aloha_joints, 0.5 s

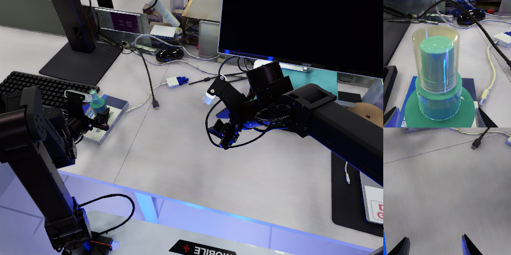R joints 41 90 79 -36 -20 -25, 290 24 203, 22 68 -70, 95 -30 1, 47. L joints 31 101 24 64 38 8, 383 409 67, 96 -14 -25, -14 -99 2, 66. Camera -121 0 725, 59 12 -80, 20 -98 0
[0.545, 1.759, 0.414, 1.116, 0.667, 0.142, 0.75, 0.709, 1.575, 1.386, -0.631, -0.357, -0.428, 0.54]

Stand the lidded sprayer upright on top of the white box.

[0.571, 1.695, 0.396, 1.089, 0.712, 0.147, 0.81, 0.709, 1.575, 1.386, -0.631, -0.357, -0.428, 0.54]
